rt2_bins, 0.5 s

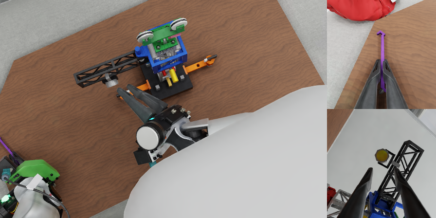R 306 37 153, 91 41 -9, -17 56 81, 30. L 323 296 23, 83 25 -50, 27 -96 -3, 5. Camera 151 45 817, 15 -8 -99, -45 -89 0

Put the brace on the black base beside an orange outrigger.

0 128 128 128 128 128 128 65 128 128 135 128 128 128 255
